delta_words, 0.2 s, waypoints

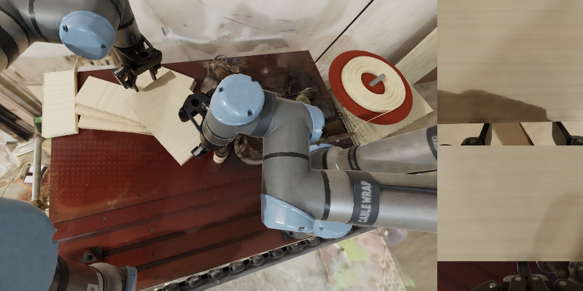R 34 562 199, -9 99 9, 72 0 70, 0. L -171 570 409, 9 99 -9, -72 0 -69, 67. Camera 748, 11 93 34, 99 -12 0

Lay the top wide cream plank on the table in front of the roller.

R left 1 near 21 cw 2 tipleft 1 close 1 L right 10 down 1 near 22 cw 2 close 1
